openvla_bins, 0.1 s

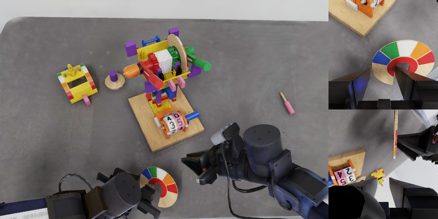R 56 114 571, -80 -1 60, -58 25 -77, 21. L -49 182 619, 43 -1 90, 84 37 -40, 40. Camera 700, 2 -51 -86

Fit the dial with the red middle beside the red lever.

122 131 130 126 127 125 61 128 128 128 128 128 128 0
